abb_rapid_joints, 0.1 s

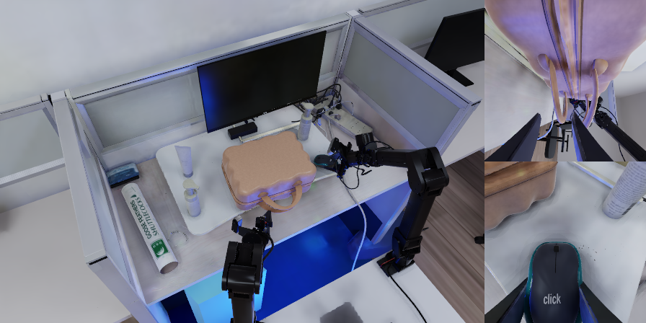R joints -12 100 56 -3 -36 -41, 434 -293 25, 63 46 -63, 64 -76 8, 51. L joints -32 95 16 73 13 -86, 303 60 57, 68 -72 -14, 10 -10 99, 36. Camera -192 401 1092, 57 -28 -77, -44 -90 0
T_ROB_R: MoveAbsJ [-12.3,100.3,55.7,-3.3,-36.2,-40.8], vmax, fine, tool0;
T_ROB_R: g_MoveTo 50.8;
T_ROB_L: MoveAbsJ [-31.9,95.4,16.3,72.9,12.9,-85.6], vmax, fine, tool0;
T_ROB_L: g_MoveTo 36.3;

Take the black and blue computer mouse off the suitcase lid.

T_ROB_R: MoveAbsJ [-11.9,101.4,55.7,-2.1,-34.6,-40.3], vmax, fine, tool0;
T_ROB_R: g_MoveTo 71.2;
T_ROB_L: g_MoveTo 35.7;
